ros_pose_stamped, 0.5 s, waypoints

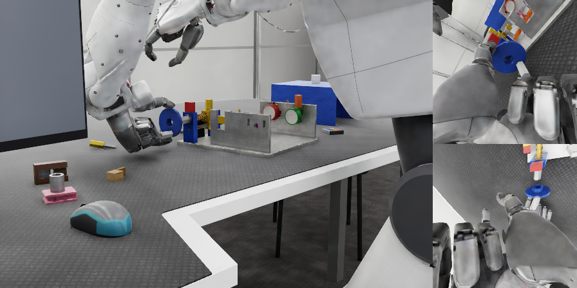R 538 103 201, 55 -16 -82, -70 -63 -34, 30, tips -52 -77 196, -49 -115 196, -28 -79 94, -8 -80 88, 11 -86 81. L 464 150 67, -25 -97 -5, 9 3 -100, 62, tips -57 64 193, -58 142 194, -26 85 90, -5 87 85, 13 92 75. Camera -397 926 251, 67 -72 -20, -73 -68 0
right_pose: {position: {x: 0.5382, y: 0.1027, z: 0.2007}, orientation: {x: -0.853, y: 0.428, z: -0.295, w: 0.053}}
right_gripper: {position: 0.0301}
right_thumb: {thumb_x: -0.0521, thumb_y: -0.0770, thumb_z: 0.1961}
right_index: {index_x: -0.0493, index_y: -0.1150, index_z: 0.1960}
right_middle: {middle_x: -0.0281, middle_y: -0.0788, middle_z: 0.0942}
right_ring: {ring_x: -0.0075, ring_y: -0.0803, ring_z: 0.0883}
right_little: {little_x: 0.0113, little_y: -0.0863, little_z: 0.0809}
left_pose: {position: {x: 0.4641, y: 0.1499, z: 0.0670}, orientation: {x: -0.120, y: -0.715, z: 0.686, w: 0.058}}
left_gripper: {position: 0.0623}
left_thumb: {thumb_x: -0.0571, thumb_y: 0.0637, thumb_z: 0.1932}
left_index: {index_x: -0.0577, index_y: 0.1416, index_z: 0.1939}
left_middle: {middle_x: -0.0265, middle_y: 0.0846, middle_z: 0.0903}
left_ring: {ring_x: -0.0050, ring_y: 0.0871, ring_z: 0.0847}
left_little: {little_x: 0.0127, little_y: 0.0923, little_z: 0.0751}

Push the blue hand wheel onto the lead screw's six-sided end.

right_pose: {position: {x: 0.5382, y: 0.1027, z: 0.2007}, orientation: {x: -0.852, y: 0.428, z: -0.296, w: 0.052}}
right_gripper: {position: 0.0310}
right_thumb: {thumb_x: -0.0520, thumb_y: -0.0774, thumb_z: 0.1960}
right_index: {index_x: -0.0492, index_y: -0.1147, index_z: 0.1959}
right_middle: {middle_x: -0.0281, middle_y: -0.0787, middle_z: 0.0944}
left_pose: {position: {x: 0.4673, y: 0.1416, z: 0.0663}, orientation: {x: -0.119, y: -0.710, z: 0.692, w: 0.059}}
left_gripper: {position: 0.0492}
left_index: {index_x: -0.0581, index_y: 0.1424, index_z: 0.1938}
